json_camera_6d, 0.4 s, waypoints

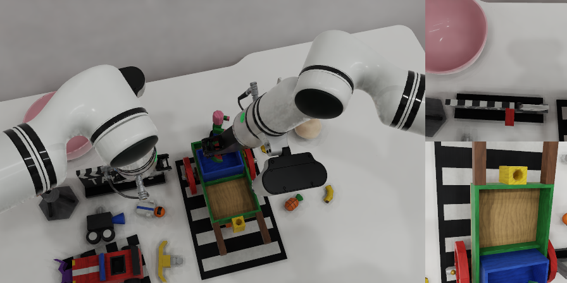R 6 16 754, -35 25 90, -91 14 -39, 18. L -112 53 716, -7 22 97, 97 -23 12, 11. Camera 804, 0 -46 -89
{"right": {"position": [0.006, 0.016, 0.754], "rotation": [0.220, 0.959, -0.177, -0.909, 0.136, -0.393], "gripper": 0.018}, "left": {"position": [-0.112, 0.053, 0.716], "rotation": [-0.248, -0.948, 0.198, 0.966, -0.227, 0.124], "gripper": 0.011}}

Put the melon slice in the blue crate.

{"right": {"position": [0.004, 0.024, 0.769], "rotation": [0.223, 0.958, -0.180, -0.911, 0.139, -0.388], "gripper": 0.000}, "left": {"position": [-0.112, 0.053, 0.716], "rotation": [-0.237, -0.951, 0.197, 0.969, -0.217, 0.121], "gripper": 0.011}}
